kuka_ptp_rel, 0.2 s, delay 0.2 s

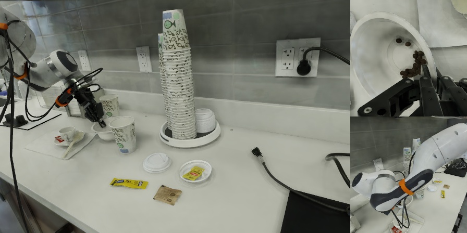R joints 28 60 14 -61 -40 100 46, 627 332 38, 6 -50 -86, -10 86 -51, 10. Camera 204 -512 417, 66 64 -39, 65 -75 -12

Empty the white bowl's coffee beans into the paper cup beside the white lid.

PTP_REL {A1 -0.02, A2 -2.78, A3 0.19, A4 -0.12, A5 0.66, A6 -2.32, A7 -1.24}
GRIP(9.1)
